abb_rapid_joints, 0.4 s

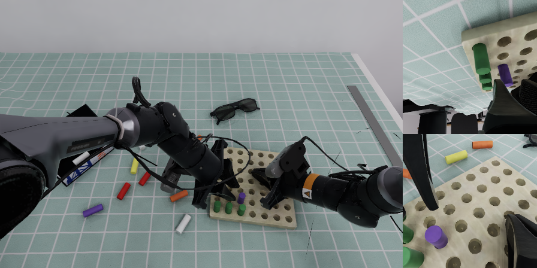R joints 16 109 -28 -37 -46 10, 331 -113 25, 58 60 -55, 72 -70 -1, 0. L joints -38 114 -73 -49 49 -70, 273 -40 61, -15 -60 -78, 94 -34 8, 21. Camera 25 32 554, 63 -2 -78, -2 -100 2
T_ROB_R: MoveAbsJ [15.6,108.6,-28.0,-36.7,-46.3,9.9], vmax, fine, tool0;
T_ROB_R: g_MoveTo 0.0;
T_ROB_L: MoveAbsJ [-37.8,113.6,-73.0,-49.2,49.4,-69.9], vmax, fine, tool0;
T_ROB_L: g_MoveTo 21.4;

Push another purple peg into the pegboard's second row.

T_ROB_R: MoveAbsJ [15.8,108.5,-28.3,-37.4,-44.5,10.8], vmax, fine, tool0;
T_ROB_L: MoveAbsJ [-34.2,106.6,-64.4,-47.7,46.8,-45.9], vmax, fine, tool0;
T_ROB_L: g_MoveTo 25.8;
